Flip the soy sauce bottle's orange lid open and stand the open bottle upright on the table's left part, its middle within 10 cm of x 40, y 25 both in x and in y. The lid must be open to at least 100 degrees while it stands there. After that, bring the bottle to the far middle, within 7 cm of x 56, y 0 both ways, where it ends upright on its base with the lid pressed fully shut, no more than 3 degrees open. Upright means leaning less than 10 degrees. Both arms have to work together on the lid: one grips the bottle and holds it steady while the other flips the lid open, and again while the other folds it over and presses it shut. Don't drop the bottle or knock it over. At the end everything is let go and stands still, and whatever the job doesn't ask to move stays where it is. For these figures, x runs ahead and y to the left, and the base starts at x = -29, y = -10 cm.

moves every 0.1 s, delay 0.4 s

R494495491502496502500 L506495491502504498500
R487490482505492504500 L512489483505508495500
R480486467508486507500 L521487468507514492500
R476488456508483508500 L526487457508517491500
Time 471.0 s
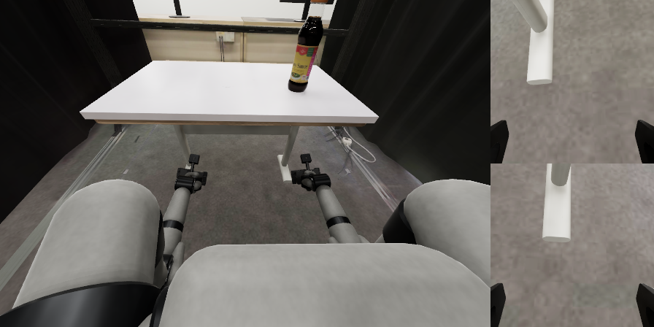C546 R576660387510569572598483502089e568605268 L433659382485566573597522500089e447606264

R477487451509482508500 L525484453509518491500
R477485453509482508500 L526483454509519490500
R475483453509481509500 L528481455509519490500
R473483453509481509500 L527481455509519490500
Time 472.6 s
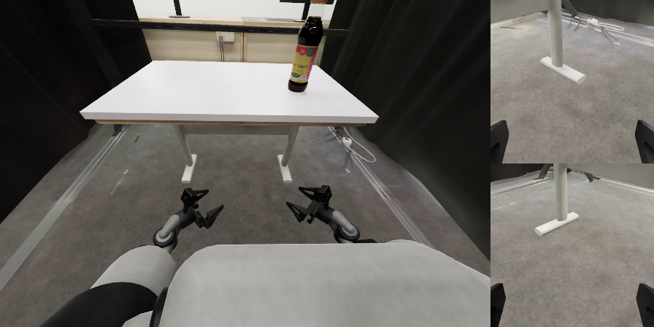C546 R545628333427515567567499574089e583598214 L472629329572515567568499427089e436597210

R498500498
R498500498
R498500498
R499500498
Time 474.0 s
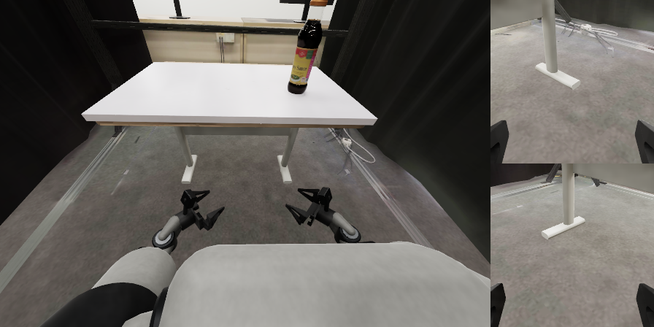C547 R550626329425515565566500575089e590594211 L478626325573513567568500427089e442593206

R500477501e500478500 L500478500e499477501
R500477501e500477500 L500478501e500478501
R500477500e500478500 L501477501e500478501
R500478500e500478500 L501477500e500478501
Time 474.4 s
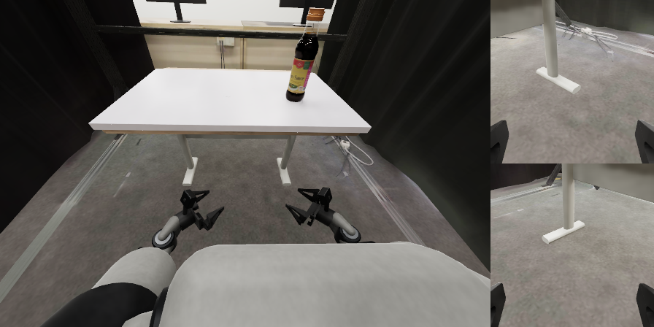C546 R551627327426515565566500575089e592595208 L479627323573513567568500427089e443594204

R500478501e500478500 L501477500e499478500
R500478501e500478500 L501477500e499478501
R500478501e500478500 L501478500e499478501
R500478500e500478500 L500478500e500478501
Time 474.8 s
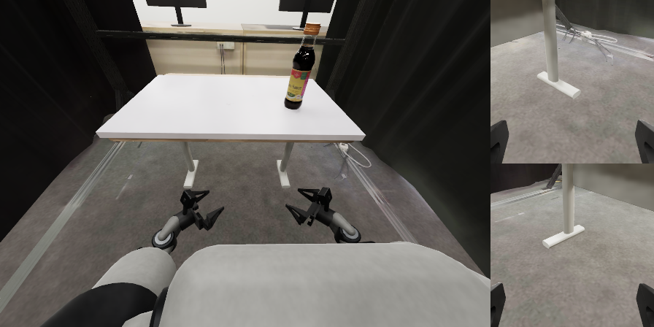C546 R550627331425515565566500576089e591595213 L478627326572513568568500427089e442595207

R500477500e500477500 L501477501e500478501
R500478500e500477500 L501477500e500478501
R500477501e500478500 L501477500e499478501
R500478501e500478500 L501477500e499478501
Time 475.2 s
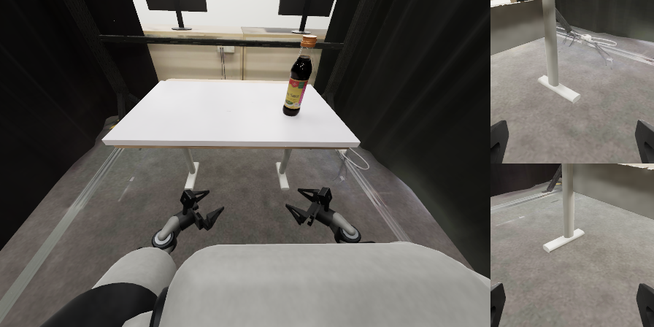C546 R552630329426515566566500575089e592599210 L481630325573513567567500426089e443598207

R500478500e500478500 L501478500e500478501
R500478500e500478500 L501477501e500478501
R500478500e500478500 L501477500e499478501
R500478500e500478500 L501477500e499478501
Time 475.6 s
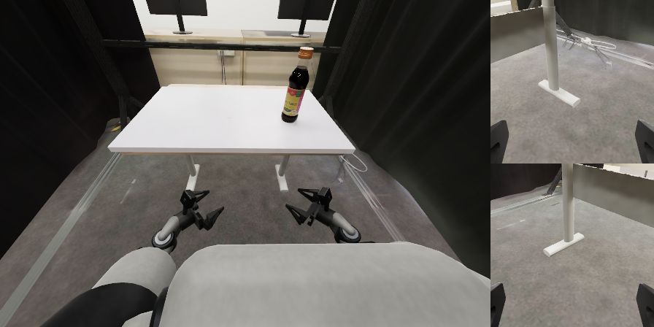C546 R548625330426515566567500574089e587594212 L476625327574513566567500426089e438593209

R500478501e500478500 L501477500e500478501
R500477501e500478500 L501477501e500478501
R500477500e500478500 L500478501e500478501
R500478500e500478500 L501478500e499478501
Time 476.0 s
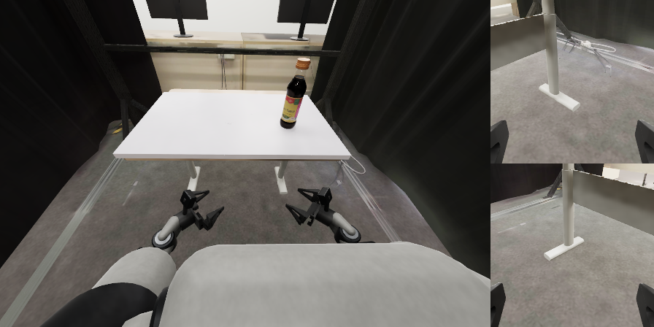C546 R545628330426515565566500575089e586596212 L473628326573513567568500427089e437596207

R500477501e500478500 L502477500e499477501
R500477500e500478500 L501477501e499478501
R500477500e500478500 L501477501e500478501
R500478501e500478500 L501477501e500478501
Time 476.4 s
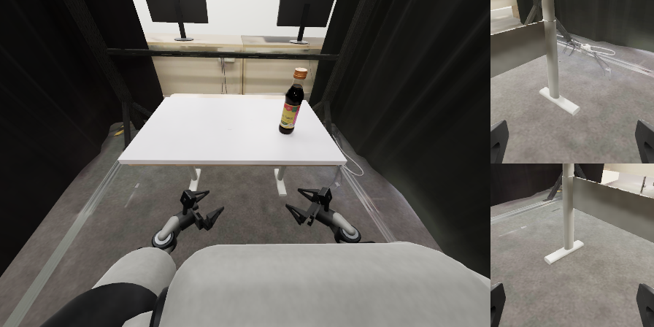C546 R549626329426515565566500575089e589594211 L478626325573513567568500426089e441594207

R501478501e500478500 L501477500e500477500
R500478500e500478500 L501477500e499477500
R500477500e500478499 L501477500e499478501
R500478500e500478500 L501477500e500478501
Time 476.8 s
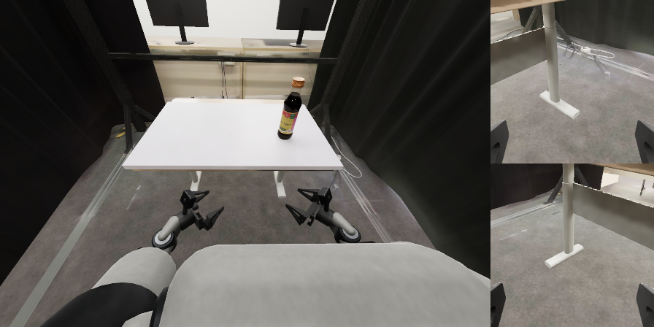C546 R548629330426515565566500575089e588597212 L476629326573513567568500427089e440596207

R501478501e500478500 L501477501e500478501
R501478501e500478500 L501477501e500478501
R500478500e500478500 L501477500e499478501
R500478500e500478500 L501477500e499478501
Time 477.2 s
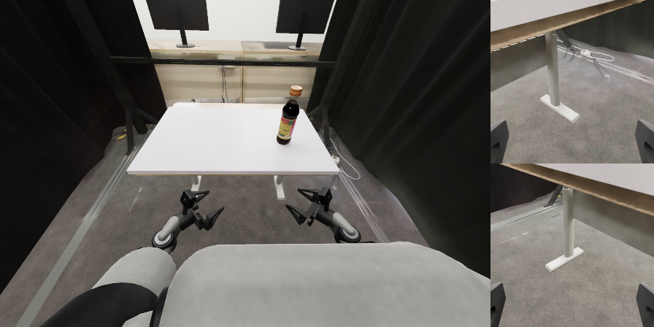C546 R549628329425515565566500575089e590596210 L478628324573513567568500427089e442595205

R500478501e500478500 L501478500e499478501
R501478501e500478500 L501477501e500478501
R501478500e500478500 L501477501e500478501
R500478500e500477499 L501477500e499478501
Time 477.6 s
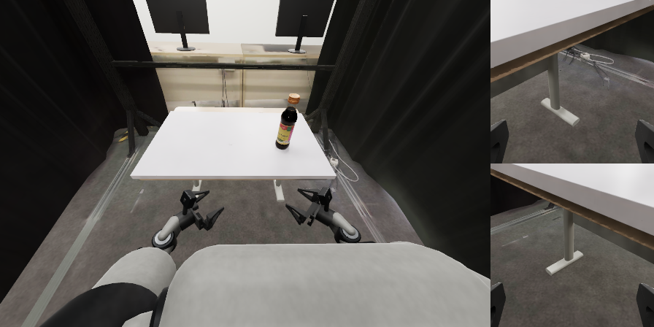C547 R549627327425515565565500576089e590595209 L477627322572513568569500427089e442595203

R500478500e500478500 L501477500e499477501
R500478501e500478500 L501477501e500478501
R500477501e500478500 L501477501e500478501
R500478500e500478500 L501477500e499478501
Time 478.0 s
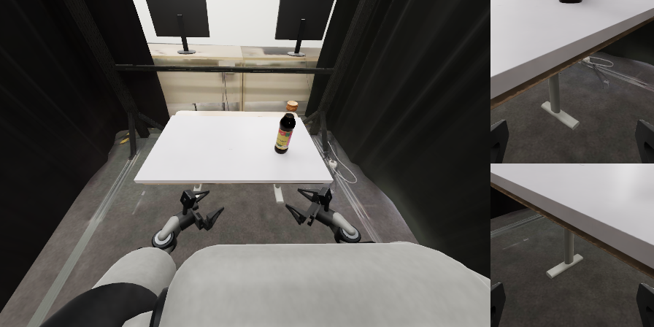C546 R546622328425515565566500575089e587590210 L475622323573513568568500427089e439589204

R501478500e500478500 L501478500e499478501
R501478500e500478500 L500478500e500478501
R501478501e500478500 L500477501e500478501
R500478501e500478500 L501477501e500478501
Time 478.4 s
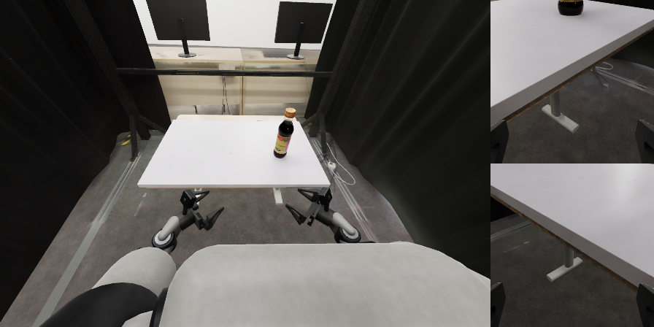C546 R547626329426515565566500575089e587594211 L475626325573513567568500427089e439593206

R500478500e500478500 L501477500e499478501
R500485500e500485499 L501484500e499484501
R501492501e500492500 L501492500e499492501
R500497501e500497500 L501497501e500497501
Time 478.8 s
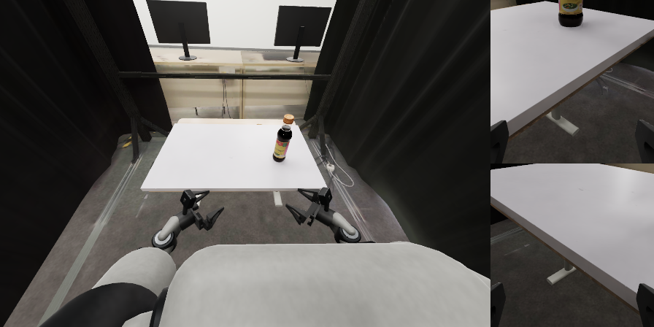C546 R549627329426515565566500575089e590596210 L478627325573513567568500426089e441595206

Re500498500 L501498501e500498501
Re500498500 L501498501e500499501
L501498500
hold
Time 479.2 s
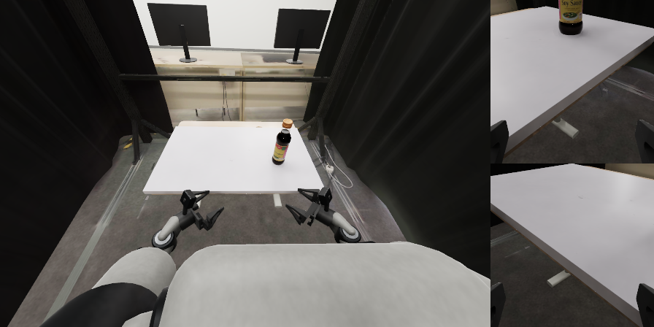C546 R547626332426515566566500575089e586595213 L475626328573513567567500426089e437594210

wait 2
B504502500
B509504500
B513507500
B516509500
B517510500
B517510500
B518509500
B518509500
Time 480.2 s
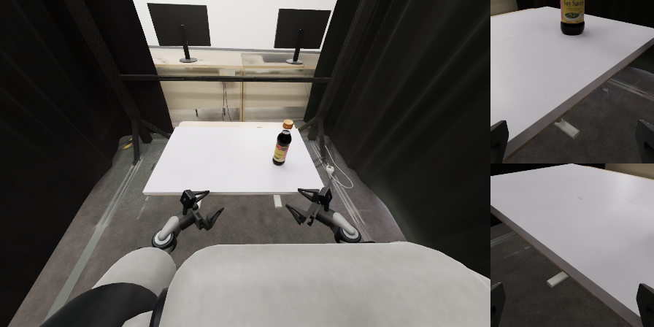C547 R549627329426515565566500575089e590596211 L477627325573513567568500427089e441595207

B518509500
B517510500
B517510500
B517510500
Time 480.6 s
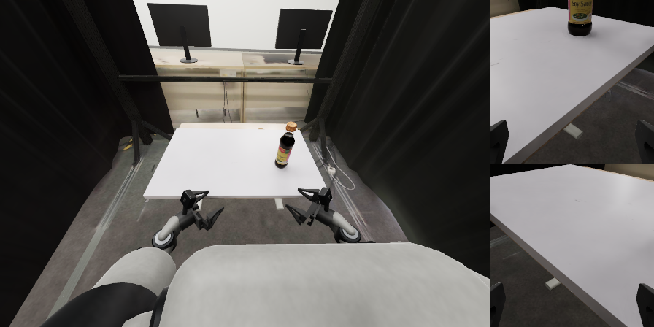C547 R547629328426515566566500575089e587597209 L476629324573513567567500426089e438596206

B517510500
B517509500
B517509500
B517509500
